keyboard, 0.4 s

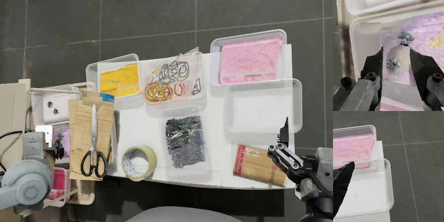R 96 499 5, 8 61 79, 100 0 -9, 92. L -617 663 -57, -54 81 22, 83 56 0, 27. Camera 700, -33 94 5, 94 33 0

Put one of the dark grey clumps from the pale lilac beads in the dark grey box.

L> a7 f15 w2 i1 q1 l2
